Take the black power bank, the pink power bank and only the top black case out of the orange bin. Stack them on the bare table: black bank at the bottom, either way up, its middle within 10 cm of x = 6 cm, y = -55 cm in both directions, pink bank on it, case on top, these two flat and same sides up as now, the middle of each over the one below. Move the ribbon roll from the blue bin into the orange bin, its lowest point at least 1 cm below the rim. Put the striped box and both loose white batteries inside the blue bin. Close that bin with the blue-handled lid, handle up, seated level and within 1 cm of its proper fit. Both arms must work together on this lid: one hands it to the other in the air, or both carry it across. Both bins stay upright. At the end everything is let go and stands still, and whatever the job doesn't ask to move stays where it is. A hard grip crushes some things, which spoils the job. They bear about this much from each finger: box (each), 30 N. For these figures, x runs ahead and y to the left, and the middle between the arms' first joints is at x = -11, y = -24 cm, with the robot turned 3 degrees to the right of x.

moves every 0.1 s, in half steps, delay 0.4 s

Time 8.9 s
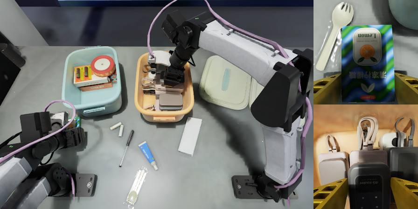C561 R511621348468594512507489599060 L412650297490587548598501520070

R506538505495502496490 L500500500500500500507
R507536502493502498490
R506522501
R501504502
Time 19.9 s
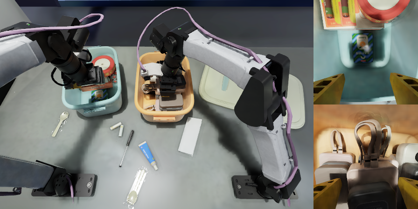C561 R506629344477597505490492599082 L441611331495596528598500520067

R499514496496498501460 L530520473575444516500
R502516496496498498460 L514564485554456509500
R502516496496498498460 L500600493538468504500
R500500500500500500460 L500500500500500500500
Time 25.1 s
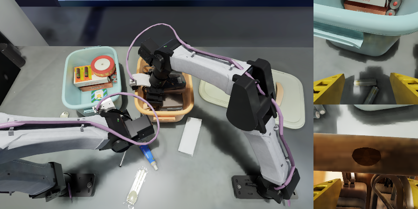C561 R492637336465594497490499600082 L457635309462564567587499550067

R532396526508502494500
R554418539512498489500
R574452542513494480500
R579482535510492477500
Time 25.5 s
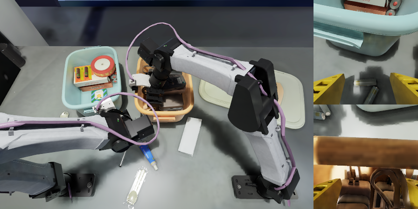C561 R492634335466594497491500600082 L457635309462564567587499550067

R568488531510492480500
R543484520509492488500
R521478514509494496500
R510478510509496498500
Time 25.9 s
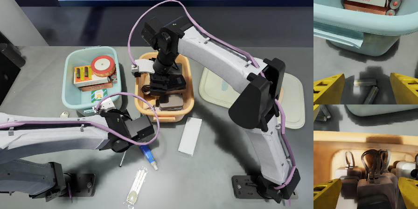C561 R498622340468595502491495600082 L457635309462564567587499550067

R504478509507496500500
R504476509507498500500
R504476509507498500500
R503480508507500500500
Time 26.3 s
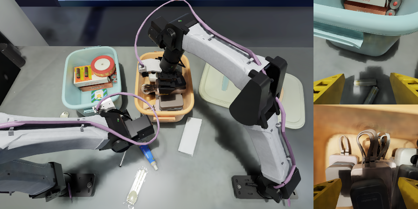C561 R504624342474597501489496599082 L457635309462564567587499550067

R504488505
R504492502
R501492502
R500490500
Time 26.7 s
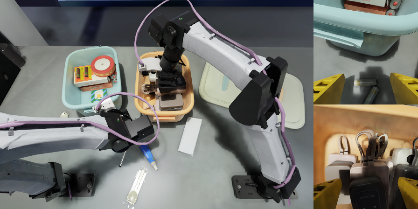C561 R504622343475597503487494599082 L457635309462564567587499550067

R500490500
R500490500
R500492500
R500492500
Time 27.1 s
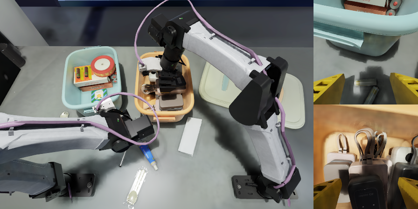C561 R505622344476597504487493599082 L457635309462564567587499550067

R500492500
R500492500
R500492500
R500492500
R498496501
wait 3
R500514500 L501520494496498498500
R500526500 L500538490492496496500
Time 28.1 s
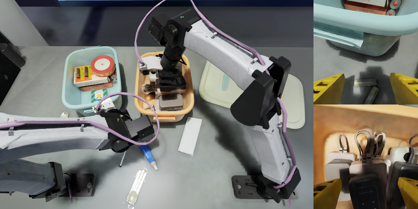C561 R505621344475597505487492599082 L457635309462564567587499550067

R503534500498498501500 L499560488490494493500
R498532504 L499580486486492491500
R495526506 L502580486486494491500
R490522507504498505500 L507570492490494490500
R489522506504498505500 L508558497493496490500
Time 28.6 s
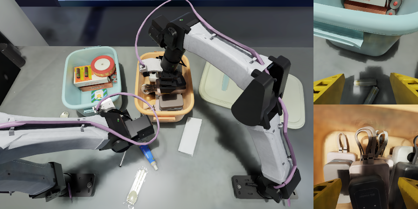C561 R505624343476597504487493599082 L457636309462564566586499550067

R489522506504498505500 L508554497494496492500
R491516502 L504542495495498494500
R491504502 L502534493495498494500
R491502502 L501526494494498495500
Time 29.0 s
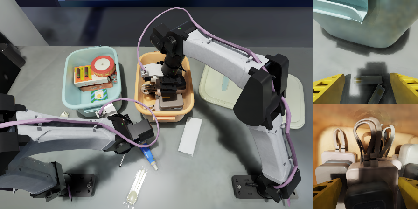C561 R506630343477597503488494599082 L456644308461567563586501552067

R493502500 L501522494495498496500
R493504500 L500522493493498498460
R493504500 L500520493493498498460
R494504499 L498518491493498498460
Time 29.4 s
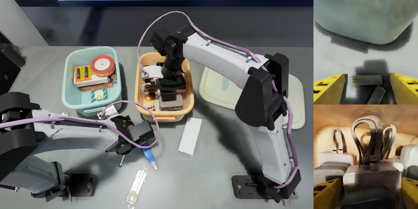C561 R506632343476597504488493599082 L457648308462568563585499552067

R494504499 L498518491493498498460
R496504498 L498518491493498498460
R498504497 L498516491493498498460
R498504497 L498494491493498498490
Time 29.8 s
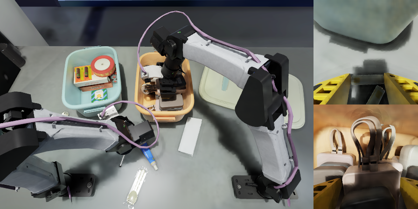C561 R506632344476597504488493599082 L457648308462568563585499552048

R499504496 L498472491493498498490
R500504497 L497454490493498498490
R500504497 L498438491493500498490
R500504497 L500444497
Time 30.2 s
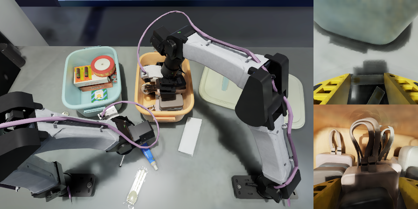C561 R505631344475597505487492599082 L457648308462567564585499552048

R500504497 L500460500
R502504499 L496476501
R502504499 L496480501
R502504499 L500480503
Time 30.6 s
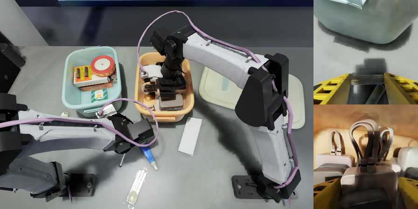C561 R505631344474597505487492599082 L457645307463570561585499553048

L501478504
R502504499 L502480506
L502482506
L501490504
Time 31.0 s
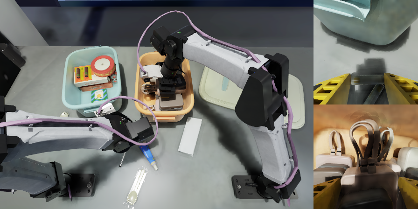C561 R505631344474597505487492599082 L457643306463571560585500553048

R502504499 L498494504
L500496503
L500496503
L500498503
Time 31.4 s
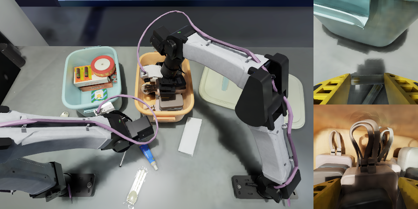C561 R505631344474597505487492599082 L457641307463571560585499553048

hold
hold
hold
hold
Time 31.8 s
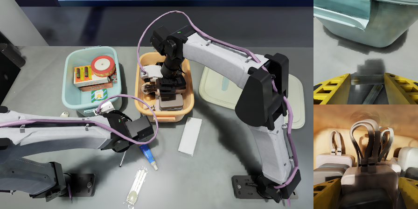C561 R505631344474597505487492599082 L457641307463571560585499553048

R500502500500500500460 L505486494
R500502500500500500460 L509472488
R500502500500500500460 L516434475499502498490
R500502500500500500460 L520404460498504497490
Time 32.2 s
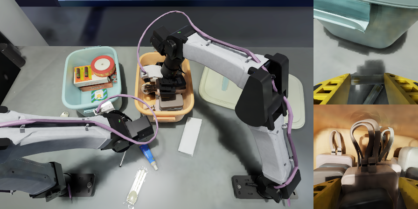C561 R505631344475597504487492599082 L457640307463570561585499553048

R500502500500500500460 L508372467493508498490
L486356475487510500490
L446378518481512502490
L419408556475518506490
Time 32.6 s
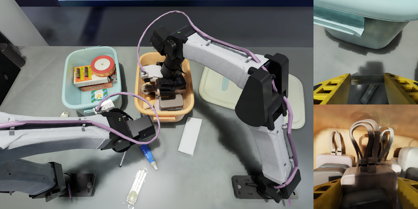C561 R505631344474597505487492599073 L460634306464570562586498551048

L400458590472524509490
L415488607470536507490
R500482497 L439520621473546500490
R501462494 L455536634478552494490
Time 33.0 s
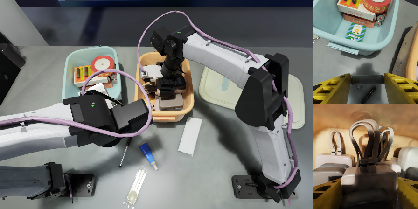C561 R505631344474597505487492599073 L459611308472571564587491549048

R501430482 L471568634482554489490
R503400470 L481594632485554486490
R503376458 L500620610491550484490
R504360449 L512638589496546485490
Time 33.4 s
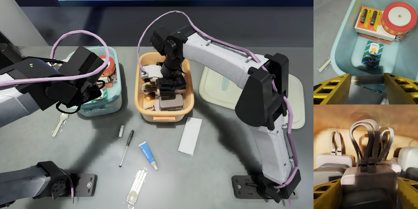C561 R505631344474597505487492599073 L438606321468577555587501549048

R504364455508502504490 L524628565502536486490
R505362464510504507490 L531606554509528486490
R506374481516504511490 L532562549516518485490
R508392491516506511490 L527534542518512487490
